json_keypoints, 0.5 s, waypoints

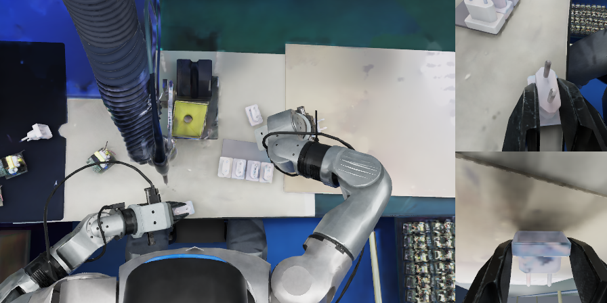R 277 -245 20, 13 -49 -86, 97 25 1, 43. L 107 26 24, 15 -85 -50, -98 -18 1, 13. Camera 142 -4 857, 10 -8 -99, -1 -100 8
{"right": {"points": [261.3, -185.8, 123.7, 246.7, -252.4, 20.0, 307.9, -236.9, 20.7]}, "left": {"points": [89.3, 128.1, 84.1, 91.2, 22.6, 24.5, 123.5, 28.6, 24.1]}}

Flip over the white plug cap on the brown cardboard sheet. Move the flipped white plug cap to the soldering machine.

{"right": {"points": [256.8, -179.0, 117.2, 241.9, -245.0, 13.5, 301.0, -229.5, 13.1]}, "left": {"points": [90.6, 129.1, 79.9, 93.7, 24.0, 20.2, 123.4, 29.4, 19.9]}}
